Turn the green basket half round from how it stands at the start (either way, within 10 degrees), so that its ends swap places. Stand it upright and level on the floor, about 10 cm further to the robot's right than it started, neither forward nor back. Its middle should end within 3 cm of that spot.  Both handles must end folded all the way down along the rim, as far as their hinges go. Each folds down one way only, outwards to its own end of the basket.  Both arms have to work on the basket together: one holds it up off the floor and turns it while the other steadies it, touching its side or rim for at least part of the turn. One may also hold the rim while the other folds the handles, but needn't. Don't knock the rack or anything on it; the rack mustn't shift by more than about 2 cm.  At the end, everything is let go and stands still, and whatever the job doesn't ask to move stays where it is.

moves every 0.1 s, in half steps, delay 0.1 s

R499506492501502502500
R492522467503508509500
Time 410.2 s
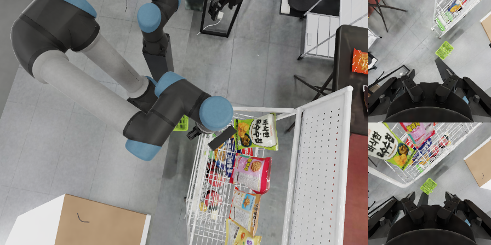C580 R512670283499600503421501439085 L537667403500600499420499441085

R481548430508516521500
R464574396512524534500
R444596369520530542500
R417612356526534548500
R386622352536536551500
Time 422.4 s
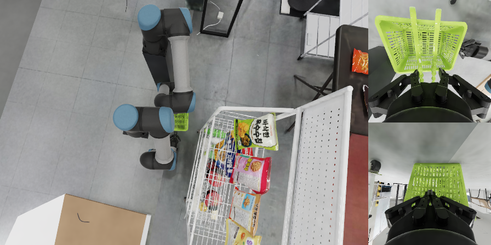C580 R474936307518532593402506517001 L472889352470594487499486401037

R500500506 L501502502500500500463
R500500504 L500500500500500500473
R500500506 L500500500500500500480
R500498506 L500500500500500500484
R500498506 L500500500500500500491
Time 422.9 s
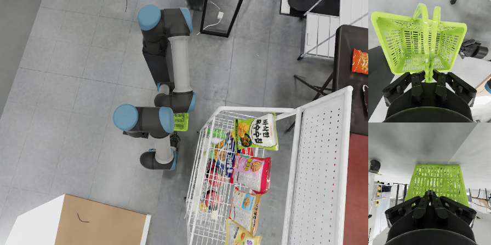C580 R473936307518532593402506517001 L472889352470594487499486401004

R500498504
R500500504
hold
R500500504
R500498506
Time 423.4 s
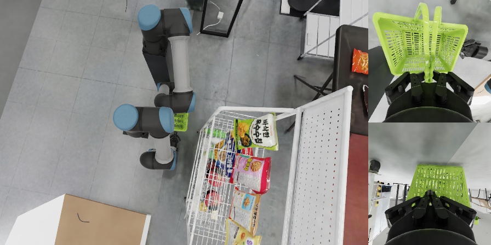C580 R473936307518532593402506517001 L472889352470594487499486401000

R500498504
R500498504
R502486510503502501499 L500486500499500503500
R502472518 L500474500498500505500
R502450518507502502499 L530450483489498493500
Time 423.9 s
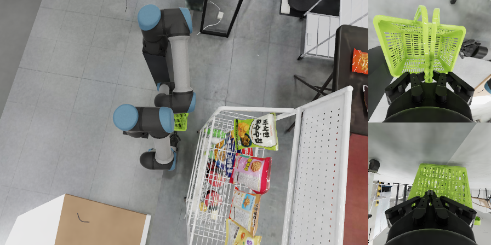C580 R474935309518532593402506517001 L472888352469594487499486401000

R502440510506502500499 L560440465482496479500
R501438504506504500499 L581436460478494468500
R501446502504504500499 L579446465482494468500
R500468500 L550468480489496481500
R500486500 L524486489495498491500
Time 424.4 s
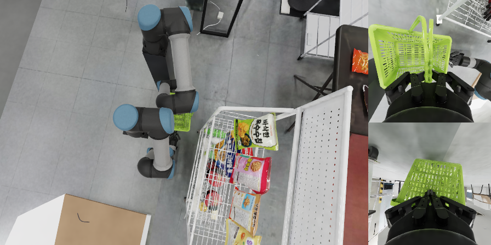C580 R474923310520528594402504520001 L485876346485596475499474403000

hold
hold
hold
hold
hold
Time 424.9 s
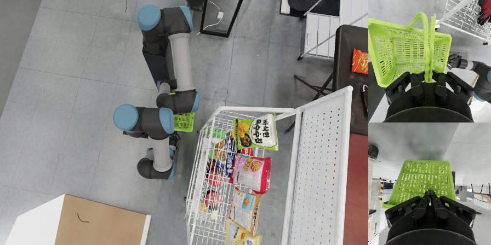C580 R474922310520528594402504520001 L486876345487595473499473404000

hold
hold
L511500496499510492500
R501500502 L522500490499520485500
L522500490499520485500
R501500504500502500499 L520500491498524490500
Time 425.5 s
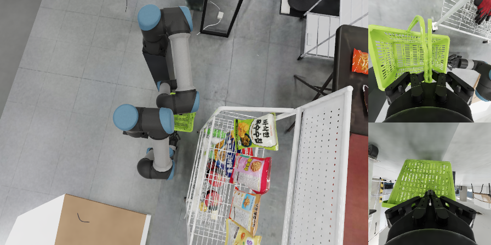C580 R474922310520527594402504520001 L488876345491596473490473404000

R502500506 L522500490498530490500
R503500508 L526500488500540489500
R503500509502502499499 L523498487504542492500
R504500511 L520498491507544495500
R503500514 L521498492507544495500
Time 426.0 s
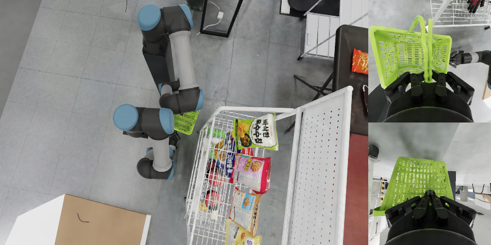C580 R474922311522527594402504521001 L493876344490597478461476411000

R502500512 L518498496507546495500
R502500512 L516498498507546495500
R502500510 L513498500507546495500
R502500510503500501499 L512498504505544496500
R500500506 L509498507505544496500
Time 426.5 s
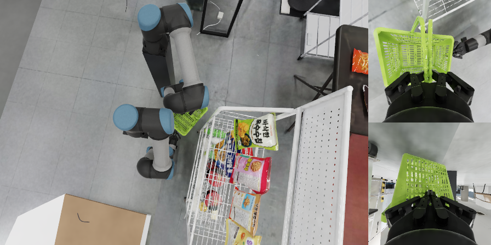C580 R475922312522527594402504522001 L497876344488598486434482427000

R500500504 L509498507505544496500
R496500500500498500499 L504498511504546494500
R493502494 L502498512502546495500
R493502488 L493498515502546495500
R496502484 L488498515503546497500
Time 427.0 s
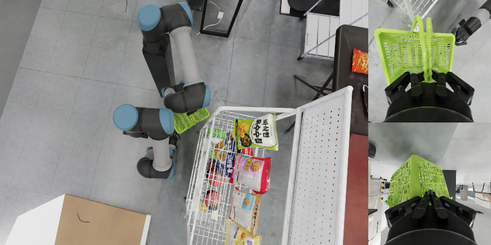C580 R474922312521526594402504521001 L498876347488599494411487457000

R499500481500504500499 L480498514501546497500
R500500477 L475498513501546497500
R503500473498508501499 L470498511499546498500
R502502471498508501499 L468498512501546497500
R503502469498510501499 L469498507500546500500
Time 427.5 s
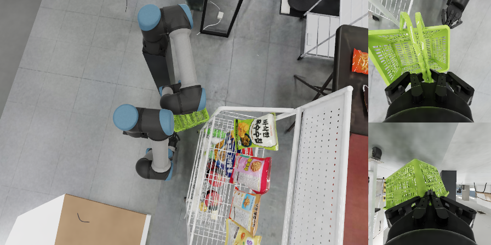C580 R474921307525526593403503525001 L493876350489599499401489491000

R502502470500510500499 L468500505502548499500
R503500469500510500499 L475500501500548500500
R503498467499510498499 L478500498502548499500
R503498467499510498499 L485500493500546500500
R501498468497510499499 L486500490500546500500
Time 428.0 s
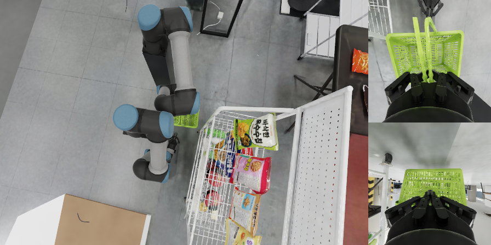C580 R475921301532526591405504532001 L487876350490599503404489527000

R502498470498510501499 L491500486500546500500
R499498468498510501499 L492498484500546500500
R499498468500510500499 L496498484500548500500
R498498467500510500499 L497498486500548500500
R498498467500510500499 L498500488500548500500
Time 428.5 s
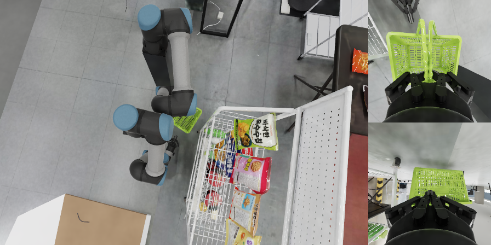C580 R475920295539526588408504539001 L486876349491599507420489559000

R498498467500508500499 L498502490498546501500
R496498467499508498499 L500502489498546501500
R496498467497506499499 L500502489498546501500
R495498468497506499499 L502504489498546501500
R495498468498504501499 L503504486498546501500
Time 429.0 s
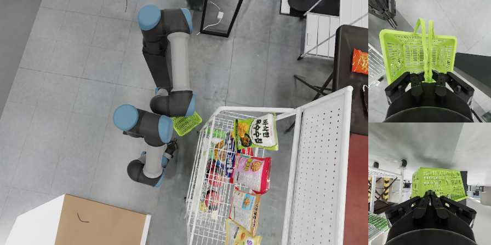C580 R474920289544526586410505544001 L486876348493599509443489581000

R493498470500504500499 L508504482498546501500
R493498470 L510504479497546499500
R494498472500504500499 L513504476493542498500
R495498476 L515504477492538496500
R497500480 L516504479493530498500
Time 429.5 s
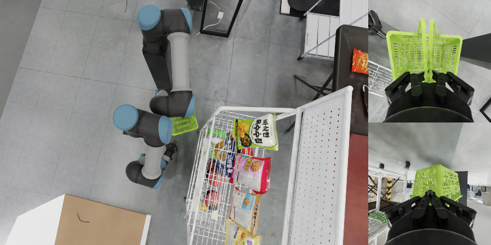C580 R473919283546526585412505547001 L489877344497600507476492597000

R496500482 L515504482491526499500
R496500484 L513504484489520500500
R497500486 L512504487489520500500
R497500486 L510502488491518499500
R498500488 L507502489494514500500
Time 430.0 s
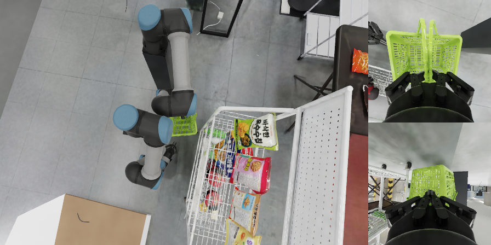C580 R473919281546526585412505547001 L491878341498600501492499600000

R497500491 L505502490494510500500
R497500491 L507504489492510501500
R497500491 L507504489490512502500
R498500490498502501499 L505502492490512502500
R498500490 L504502492492510501500
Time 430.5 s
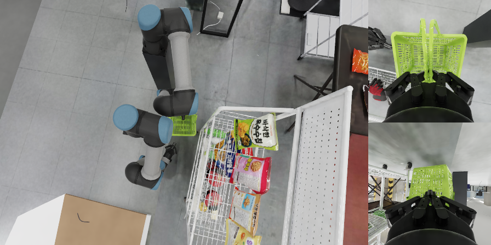C580 R472918279546526585412505547001 L493878339497600494502506600000

R498500490 L504502492494508500500
R497500491 L504502492494506500500
R498502494 L502502495496504500500
R498502494 L500502496494504500500
R500502494 L500502494494506500500
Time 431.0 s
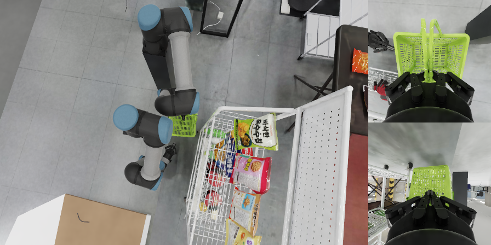C580 R472918278547527584412505548001 L494879338497599490506510599000

R500500494 L499502492492506501500
R500500494 L501502491494506500500
R498500494 L502502493494506500500
R498500494 L502502493494506500500
R498500494 L500502494492506501500
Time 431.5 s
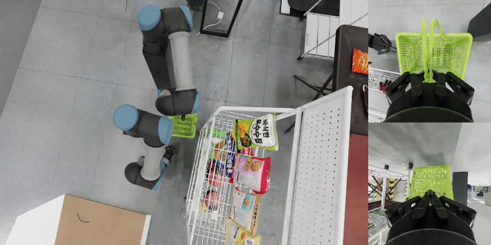C580 R472918278547527584412505548001 L494879336497599485511515598000

R497500492 L500502494492506501500
R498500494 L500502494492506501500
R498500494 L502502493494506500500
R499500496 L500502494
R499502496 L500500496
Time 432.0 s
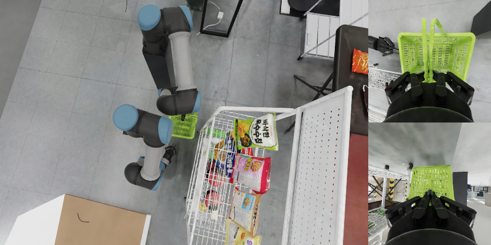C580 R472918277547527584412505548001 L494879335496598480515520597000

hold
hold
hold
hold
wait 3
R500496496500500500540 L491504493486500503500
